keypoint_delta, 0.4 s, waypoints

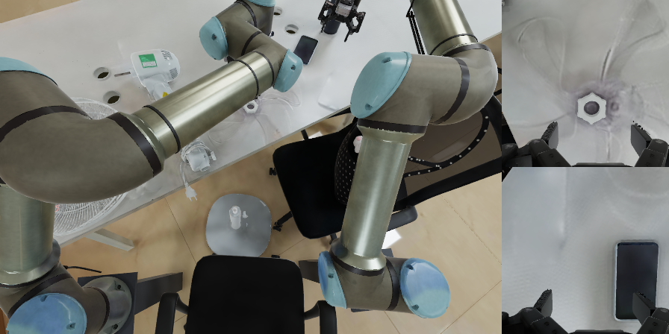R 335 646 777, 0 100 0, -91 0 41, 87. L 31 650 532, 0 100 0, -13 0 99, 80. Camera 767, 4 93 36, 100 -4 0

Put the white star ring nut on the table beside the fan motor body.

R500500500504500498496500502 L501492500500499497499499506
